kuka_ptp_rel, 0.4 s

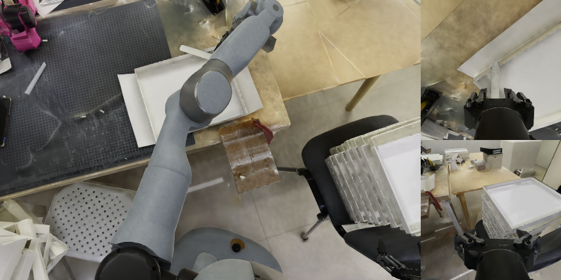R joints -121 73 71 134 20 -33 -37, 295 -353 123, 77 19 -61, 24 -97 0, 102. L joints 167 82 -82 -19 -12 20 77, 667 327 44, -2 44 -90, -100 -4 0, 44. Camera 113 122 1114, 25 10 -96, 37 -93 0

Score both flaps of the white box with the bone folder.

L: PTP_REL {A1 -2.35, A2 -2.11, A3 0.33, A4 -5.05, A5 -0.53, A6 1.82, A7 -0.66}
L: GRIP(44.0)
